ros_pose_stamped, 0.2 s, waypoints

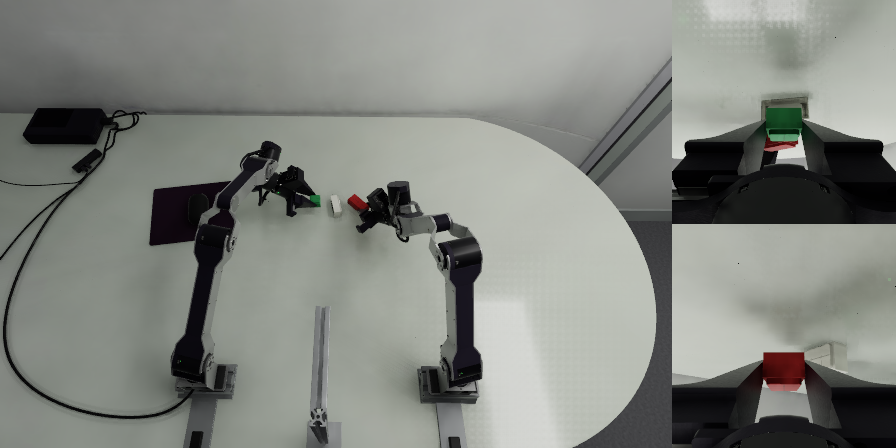R 492 -98 46, 58 51 -63, -69 72 -6, 31. L 509 55 59, 7 -74 -67, 100 6 3, 31. Camera -163 -13 1029, 52 0 -85, 2 -100 1
right_pose: {position: {x: 0.4916, y: -0.0975, z: 0.0459}, orientation: {x: -0.349, y: 0.833, z: 0.137, w: 0.407}}
right_gripper: {position: 0.0313}
left_pose: {position: {x: 0.5092, y: 0.0553, z: 0.0591}, orientation: {x: 0.630, y: 0.663, z: -0.267, w: 0.303}}
left_gripper: {position: 0.0310}

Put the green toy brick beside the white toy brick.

right_pose: {position: {x: 0.4878, y: -0.0992, z: 0.0307}, orientation: {x: -0.276, y: 0.854, z: 0.131, w: 0.420}}
right_gripper: {position: 0.0139}
left_pose: {position: {x: 0.5137, y: 0.0775, z: 0.0347}, orientation: {x: 0.620, y: 0.681, z: -0.261, w: 0.289}}
left_gripper: {position: 0.0139}
